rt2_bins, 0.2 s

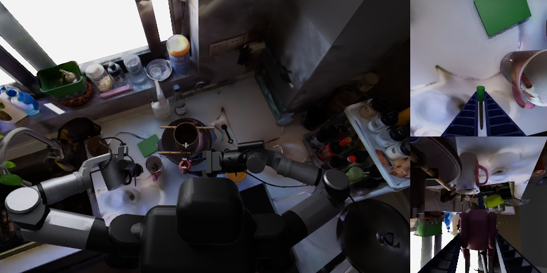R 271 38 234, 0 87 -49, -100 0 0, 49. L 269 299 119, 24 -2 -97, 16 -98 6, 11. Camera 31 -7 1263, 34 -1 -94, 0 -100 2

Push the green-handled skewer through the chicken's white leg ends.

0 128 128 128 128 128 128 201 140 108 155 130 129 124 255
